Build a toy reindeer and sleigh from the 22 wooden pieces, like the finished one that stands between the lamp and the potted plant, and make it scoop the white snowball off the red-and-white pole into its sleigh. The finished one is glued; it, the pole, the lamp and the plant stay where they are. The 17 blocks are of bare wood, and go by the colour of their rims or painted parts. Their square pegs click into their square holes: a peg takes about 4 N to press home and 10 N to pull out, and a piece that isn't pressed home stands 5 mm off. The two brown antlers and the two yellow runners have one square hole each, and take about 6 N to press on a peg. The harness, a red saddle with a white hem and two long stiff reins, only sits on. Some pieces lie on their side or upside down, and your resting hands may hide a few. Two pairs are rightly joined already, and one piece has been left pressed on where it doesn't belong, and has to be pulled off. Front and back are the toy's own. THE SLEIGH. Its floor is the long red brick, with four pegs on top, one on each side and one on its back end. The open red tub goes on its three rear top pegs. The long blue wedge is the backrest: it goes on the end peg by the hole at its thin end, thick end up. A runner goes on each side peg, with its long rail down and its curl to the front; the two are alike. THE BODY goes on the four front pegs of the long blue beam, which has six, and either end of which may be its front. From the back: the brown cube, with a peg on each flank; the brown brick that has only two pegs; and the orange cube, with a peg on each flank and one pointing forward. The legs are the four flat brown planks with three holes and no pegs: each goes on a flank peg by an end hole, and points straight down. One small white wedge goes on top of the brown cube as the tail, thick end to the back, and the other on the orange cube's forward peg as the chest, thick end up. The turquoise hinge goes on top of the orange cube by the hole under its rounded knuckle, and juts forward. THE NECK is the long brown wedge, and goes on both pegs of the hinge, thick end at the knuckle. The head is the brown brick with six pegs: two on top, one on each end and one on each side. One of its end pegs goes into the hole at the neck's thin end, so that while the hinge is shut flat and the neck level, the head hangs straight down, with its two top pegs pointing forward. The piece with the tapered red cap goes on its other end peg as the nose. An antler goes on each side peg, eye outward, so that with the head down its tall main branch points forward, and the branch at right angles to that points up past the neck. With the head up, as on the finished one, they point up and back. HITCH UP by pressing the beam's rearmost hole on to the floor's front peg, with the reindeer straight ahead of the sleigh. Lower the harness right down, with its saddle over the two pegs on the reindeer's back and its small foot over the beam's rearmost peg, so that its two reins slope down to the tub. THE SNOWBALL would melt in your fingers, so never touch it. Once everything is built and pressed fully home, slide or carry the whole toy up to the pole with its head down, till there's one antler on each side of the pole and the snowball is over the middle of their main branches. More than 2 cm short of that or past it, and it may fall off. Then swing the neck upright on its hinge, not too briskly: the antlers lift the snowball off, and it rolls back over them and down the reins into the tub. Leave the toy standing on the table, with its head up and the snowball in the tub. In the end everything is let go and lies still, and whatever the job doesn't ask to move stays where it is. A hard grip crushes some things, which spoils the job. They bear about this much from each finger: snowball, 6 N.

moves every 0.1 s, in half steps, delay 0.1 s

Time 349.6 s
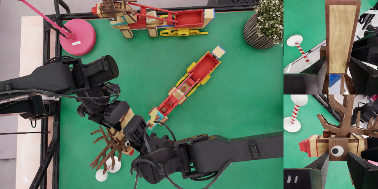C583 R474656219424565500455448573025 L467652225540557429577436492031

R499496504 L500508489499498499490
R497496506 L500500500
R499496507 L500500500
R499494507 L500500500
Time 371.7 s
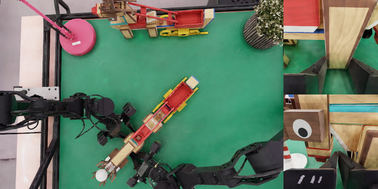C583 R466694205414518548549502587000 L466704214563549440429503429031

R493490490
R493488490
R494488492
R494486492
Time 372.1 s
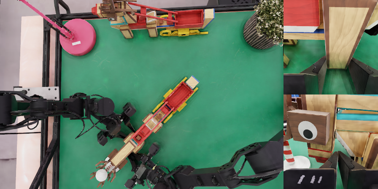C583 R465693204414518548549501587000 L466704214563549440429503429031

R493484490
R493480490500500503500
R493478490502500504500
R493476490
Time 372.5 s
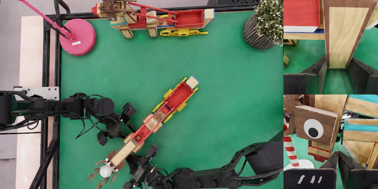C583 R463690202414517548549501587000 L466704214563549439429503429031

R491472489502500504500
R493470490503500506500
R494468492503500506500
R494470492503500506500
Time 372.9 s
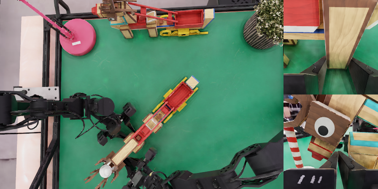C583 R462685200414513549549500587000 L466704214563549439429503429031

R494472492
R496470493503500506500
R494468495503500506500
R497466497503500506500
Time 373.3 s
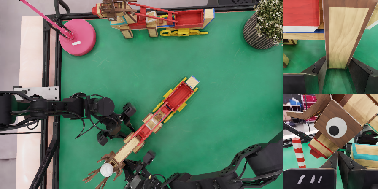C583 R461680199414510550550500587000 L466704214563549439429503429031

R498468496503498506500
R500470497
R500472500502500504500
R501470499502500504500
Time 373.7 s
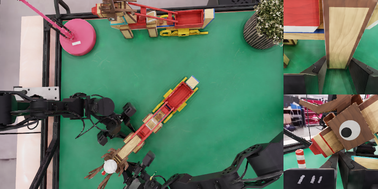C583 R461675199413507550550500587000 L466704214563549439429503429031

R501468501503500506500
R503470503
R504474504502498504500
R506476503
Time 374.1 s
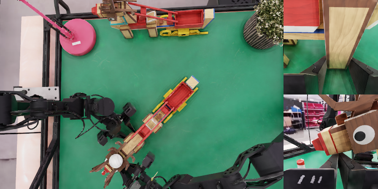C583 R461670200413504550550499587000 L466704214563549439429503429031

R504478504500500506500
R504478504
R504480504502500504500
R504484504
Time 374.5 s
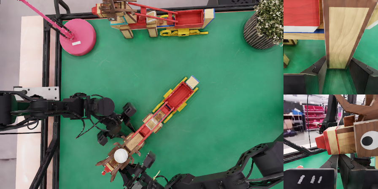C583 R462667200413501549549500587000 L466704214563549439429503429031

R506486503
R504488504
R504490504
R504490504
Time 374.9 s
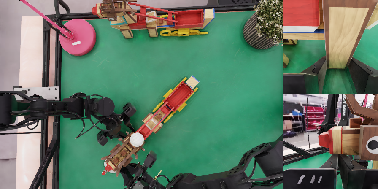C583 R463665201413500550550499587000 L466704214563549439429503429031

R503490503
R501494501
R501496501
R501496499
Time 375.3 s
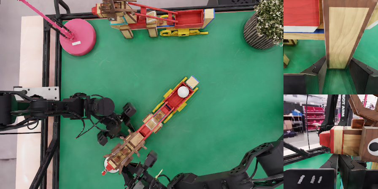C583 R463664202413500549549499587000 L466704214563549439429503429031

R500496500
R500496500
R500494500
R500496500
hold
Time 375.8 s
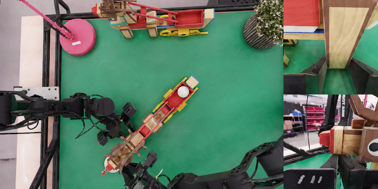C583 R463664202413500549549499587000 L466704214563549439429503429031

hold
hold
L500500500500500500514
L499500499500500500514
L500500500500500500511
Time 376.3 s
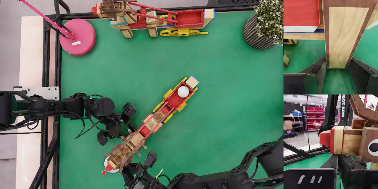C583 R463664202413500549549500587000 L467704214563549440429503429037

hold
hold
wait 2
R518512487 L484486518
R534522475 L467470535
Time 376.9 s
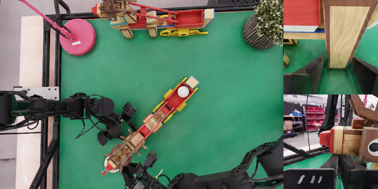C583 R464664201413500549549500587000 L466703214563549440429504429043

R551514463 L502458562500490500500
R557502460 L545450580500482500500
R552494464 L570438595500478500500
R543488472 L570434598499476501500
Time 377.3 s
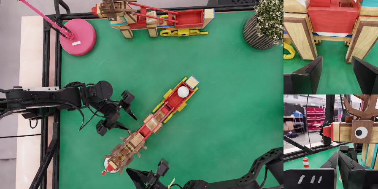C583 R474664194413500549549501587000 L470694227568549445435503424043

R524494486 L565428601500476500500
R508500497 L558426603500476500500
L543430592499480501500
L533436582499482501500
